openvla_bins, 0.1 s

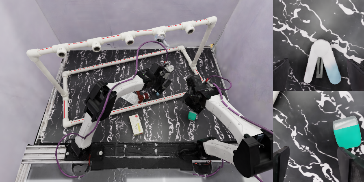R 292 77 836, 22 10 97, 75 62 -24, 64. L 144 -35 940, 55 -3 84, 64 66 -39, 74. Camera 852, -1 -51 -86

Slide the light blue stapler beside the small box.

128 128 128 128 128 128 179 128 130 133 128 128 127 206
